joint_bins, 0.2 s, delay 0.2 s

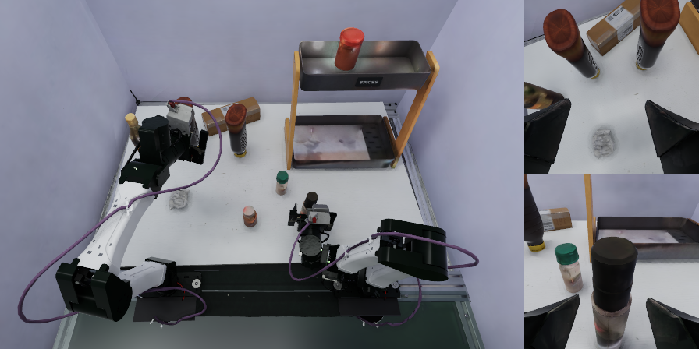R joints 74 83 10 63 78 9, 222 -134 108, 100 -7 -1, -7 -100 3, 81. L joints -12 66 62 -21 3 10, 363 234 264, 89 -21 -40, -29 -95 -13, 95. Camera -161 19 949, 51 0 -86, 0 -100 0

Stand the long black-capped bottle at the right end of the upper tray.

128 129 128 130 128 128 216 128 128 128 128 128 128 254
